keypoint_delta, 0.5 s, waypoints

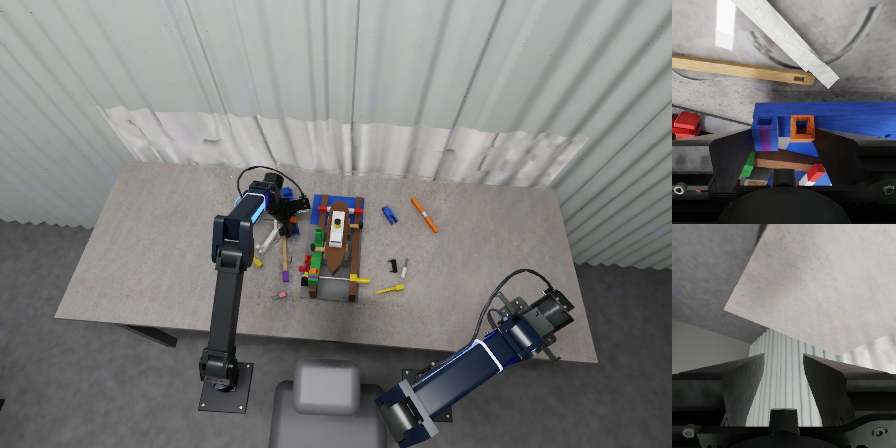R 451 858 200, 52 80 30, -51 1 86, 37. L -153 1115 600, 33 94 7, -24 2 97, 58. Camera 1173, 0 88 47, 100 0 0

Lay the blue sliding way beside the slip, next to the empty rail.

R500500500502500496498500504 L500489502511498464491500544
